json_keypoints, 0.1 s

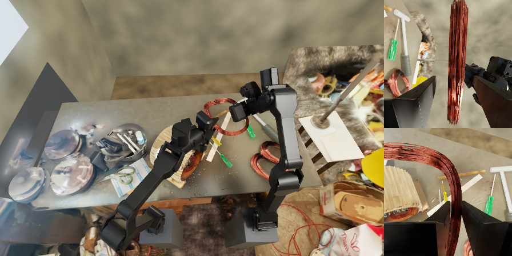R 384 -144 335, 46 36 -81, 48 -87 -11, 11. L 309 -31 342, 65 -74 -15, 11 -11 99, 48. Camera -119 45 990, 54 2 -84, -1 -100 -3
{"right": {"points": [328.6, -186.8, 432.0, 377.0, -130.6, 336.5, 391.7, -157.4, 333.1]}, "left": {"points": [231.2, 58.3, 359.9, 312.9, -34.6, 375.3, 305.7, -27.4, 308.5]}}

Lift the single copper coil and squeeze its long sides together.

{"right": {"points": [328.4, -187.0, 431.7, 379.4, -135.3, 335.6, 389.0, -152.7, 333.4]}, "left": {"points": [234.0, 55.4, 360.0, 313.5, -35.1, 354.0, 310.9, -32.6, 330.1]}}
